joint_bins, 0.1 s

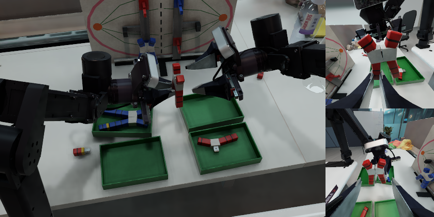R joints 18 96 61 -1 -69 -34, 322 -31 195, -2 98 -21, 100 2 -3, 67. L joints -20 102 52 30 65 33, 339 16 149, 6 -99 -14, -98 -3 -20, 16. Camera -148 109 715, 60 -8 -79, -14 -99 0

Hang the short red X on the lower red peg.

128 128 128 128 128 128 198 128 128 128 128 128 128 0
